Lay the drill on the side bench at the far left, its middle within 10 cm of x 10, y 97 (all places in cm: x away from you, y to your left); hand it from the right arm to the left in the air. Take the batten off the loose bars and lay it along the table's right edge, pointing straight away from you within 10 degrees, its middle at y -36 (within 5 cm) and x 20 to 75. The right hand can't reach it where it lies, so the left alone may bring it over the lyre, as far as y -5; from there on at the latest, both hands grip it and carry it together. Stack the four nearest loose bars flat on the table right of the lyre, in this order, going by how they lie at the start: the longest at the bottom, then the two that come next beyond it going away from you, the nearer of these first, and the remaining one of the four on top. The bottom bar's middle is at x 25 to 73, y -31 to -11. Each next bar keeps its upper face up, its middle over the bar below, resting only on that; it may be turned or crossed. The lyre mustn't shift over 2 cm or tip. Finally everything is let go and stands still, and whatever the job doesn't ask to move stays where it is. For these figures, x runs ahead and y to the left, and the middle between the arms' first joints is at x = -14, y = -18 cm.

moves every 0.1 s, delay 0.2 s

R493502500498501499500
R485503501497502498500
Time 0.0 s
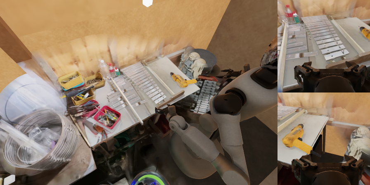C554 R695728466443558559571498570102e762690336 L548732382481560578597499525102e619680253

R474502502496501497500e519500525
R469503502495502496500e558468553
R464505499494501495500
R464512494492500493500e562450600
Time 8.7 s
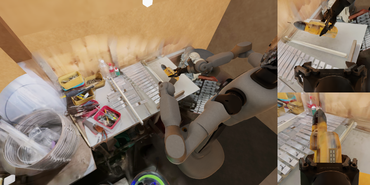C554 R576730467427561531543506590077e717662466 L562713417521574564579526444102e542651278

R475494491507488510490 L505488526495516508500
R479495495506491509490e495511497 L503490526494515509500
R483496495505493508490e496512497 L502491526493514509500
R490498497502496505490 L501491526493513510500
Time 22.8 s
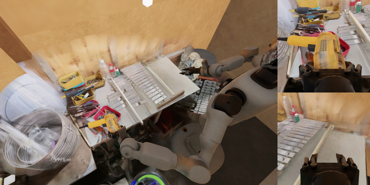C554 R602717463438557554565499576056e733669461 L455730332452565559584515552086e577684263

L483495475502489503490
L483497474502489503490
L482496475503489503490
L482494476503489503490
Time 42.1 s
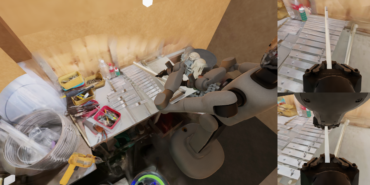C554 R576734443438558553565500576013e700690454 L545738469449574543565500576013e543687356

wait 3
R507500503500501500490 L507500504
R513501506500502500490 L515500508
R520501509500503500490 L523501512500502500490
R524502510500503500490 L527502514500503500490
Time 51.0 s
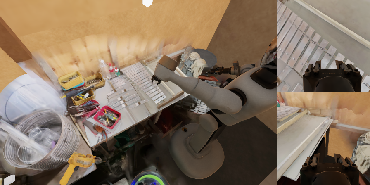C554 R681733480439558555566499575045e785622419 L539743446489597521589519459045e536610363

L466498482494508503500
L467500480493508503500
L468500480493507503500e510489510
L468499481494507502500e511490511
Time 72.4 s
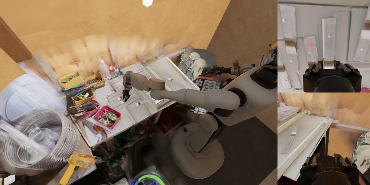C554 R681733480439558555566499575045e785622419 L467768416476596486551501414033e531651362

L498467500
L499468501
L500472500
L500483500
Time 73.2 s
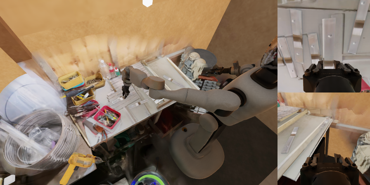C554 R681733480439558555566499575045e785622419 L467754416477596487551500414033e529643357

hold
L499498500
hold
hold
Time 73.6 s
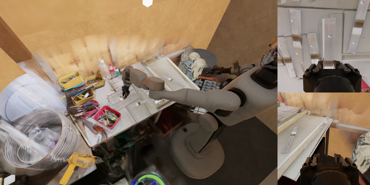C554 R681733480439558555566499575045e785622419 L467754415477596486551500414033e528644357

hold
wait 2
L503489501
L506479502
L513472508
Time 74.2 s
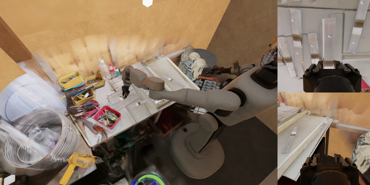C554 R681733480439558555566499575045e785622419 L467753415477596486551500414033e528643356

L520472510500503500490
L527479513500505500490
L531486515500506500490
L534493515500508500490
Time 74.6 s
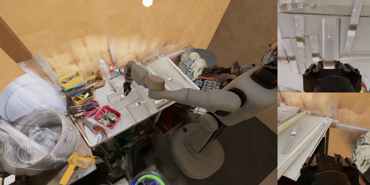C554 R681733480439558555566499575045e785622419 L472743418476596486550500414033e527638353

L534496516500509500490
L535499516500510499490
L535500517500511499490
L534500517500511500490
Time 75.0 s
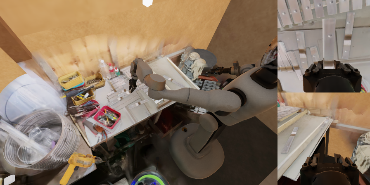C554 R681733480439558555566499575045e785622419 L485740423475596489541500409033e527634352

L535501518500511500490
L535501518500511500490e503491510
L535500518500511500490e504491511
L534500517500510500490
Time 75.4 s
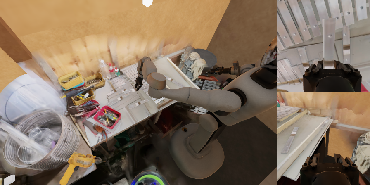C554 R681733480439558555566499575045e785622419 L498740429474596492528500404033e527633353

L534501517500510500490
L534500517500511500490
L534500517501511500490
L534500517501511500490
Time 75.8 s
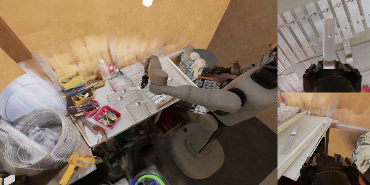C554 R681733480439558555566499575045e785622419 L512740436473596496514500401033e529631358

L535500517500510500490
L535499519500510500490
L534499518500511500490
L534500517500511500490
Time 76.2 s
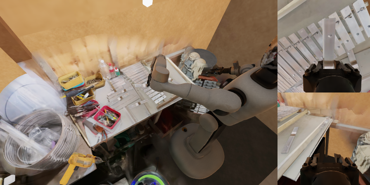C554 R681733480439558555566499575045e785622419 L525740442472596500500500400033e531630362

L535501517501511499490
L535501517501510499490
L534501516500510500490e511494519
L535501517500511500490e512494521
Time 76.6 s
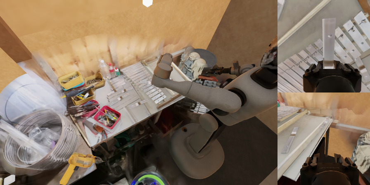C554 R681733480439558555566499575045e785622419 L538740449473596504486500401033e534629369

L534500516500511500490
L533500516500510500490
L534500517500510500490
L534501517500510500490
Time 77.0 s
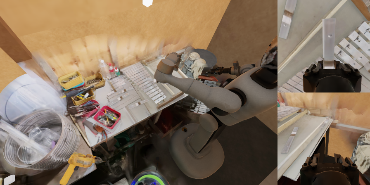C554 R681733480439558555566499575045e785622419 L552740455473596508472500404033e538628376

L534501516500510500490
L534501517500511499490
L533501517500511499490
L532501517501510500490
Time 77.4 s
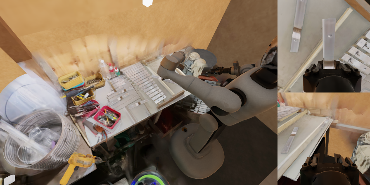C554 R681733480439558555566499575045e785622419 L565740461475596511459499409033e544628384

L533501517501510500490
L533502516500509500490
L532503516500509500490
L529509516500507500490
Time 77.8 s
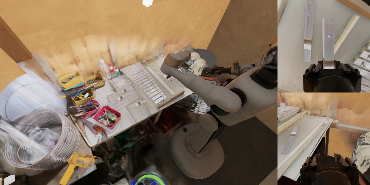C554 R681733480439558555566499575045e785622419 L578741468477596515446500416033e550628391

L527515515500506499490
L524521514500504499490
L522524513
L518528511500502500490e514530512
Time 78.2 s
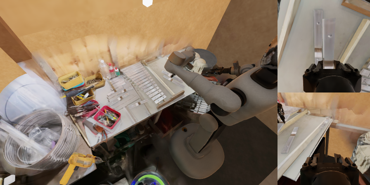C554 R681733480439558555566499575045e785622419 L590745473478596517438500421033e557632397

L513528509e510531508
L508519504
L505515503
L503515503
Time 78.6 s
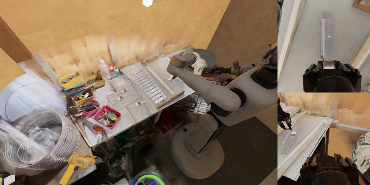C554 R681733480439558555566499575045e785622419 L597756477479596517436500423033e562642402

L503517501
L502513501e500518498
L501510501e498518497
L502510499
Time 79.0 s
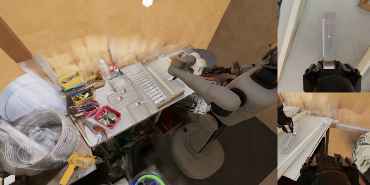C554 R681733480439558555566499575045e785622419 L598761478479596517436500423033e564646403

L501507500
L501506501
L502507500
L501507500e500511498
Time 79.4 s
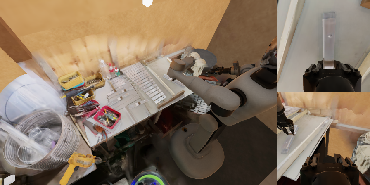C554 R681733480439558555566499575045e785622419 L598764478479596517437500423033e564651402

L501507500e499513497
L502505499500500500514
L501502500500500500514
L501500500500500500512
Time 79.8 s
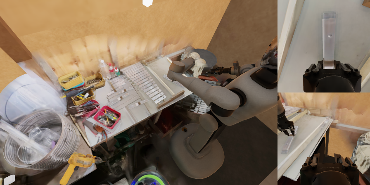C554 R681733480439558555566499575045e785622419 L598766478479596518436500423033e564654401

hold
hold
hold
hold
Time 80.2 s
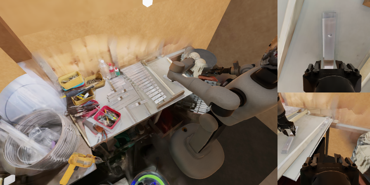C554 R681733480439558555566499575045e785622419 L598766478479596518436500423045e564654401

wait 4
L498489499
L496478498
L487466497501498500500
L480463492501496500500
L471464488501495500500
L467466486501494501500
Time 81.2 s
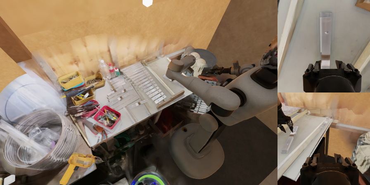C554 R681733480439558555566499575045e785622419 L594757476478596517438500421045e560649399

L466475485500493501500
L470482487501493500500
L479489491501495500500
L478493491500495501500
